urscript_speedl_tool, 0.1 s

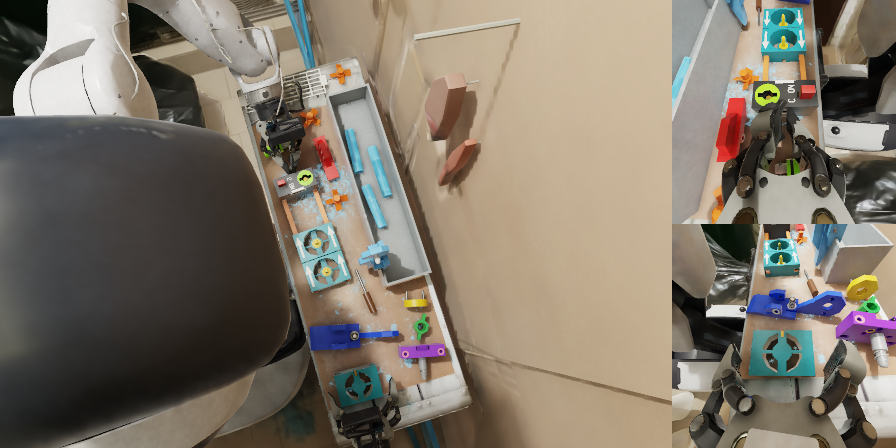R 47 1018 -125, -22 37 90, 97 0 23, 119. L -97 1012 310, 29 49 -82, -94 0 -33, 0. Camera 1056, 0 98 19, 100 0 0

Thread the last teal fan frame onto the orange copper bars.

speedl(in_tool([-0.020, 0.003, 0.012, 0.00, 0.00, 0.00]), a=5) # right
rq_move(2) # right
speedl(in_tool([0.000, 0.000, 0.000, 0.00, 0.00, 0.00]), a=5) # left
rq_move(255) # left
